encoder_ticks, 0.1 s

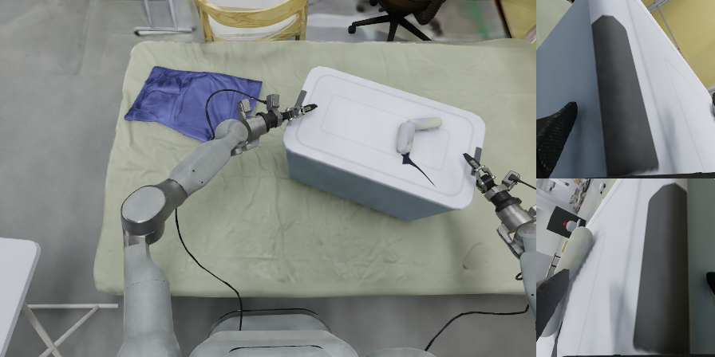R joints -57 7 -2 61 132 -24 -39, 558 -619 358, 91 31 -28, -7 -55 -83, 100. L joints -14 -76 70 -45 -137 19 19, 752 -134 355, 45 -84 -29, -32 -45 83, 100. Camera 163 9 1297, 34 0 -94, -1 -100 0
1399,2127,2026,2738,3544,1773,1603,100,1890,1180,2844,1531,487,2262,2268,100

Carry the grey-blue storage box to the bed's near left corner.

1400,2126,2028,2749,3548,1770,1598,100,1889,1190,2840,1500,484,2251,2272,100
